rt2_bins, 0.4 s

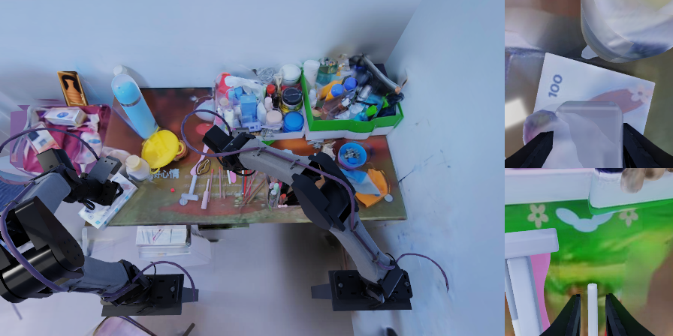R 389 37 21, 42 -8 -91, -2 -100 8, 17. L 282 427 53, 34 -14 -93, -37 -93 0, 41. Camera -23 13 854, 42 -1 -91, -2 -100 0

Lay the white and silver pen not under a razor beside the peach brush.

0 127 127 126 128 128 128 212 128 128 128 128 128 128 175
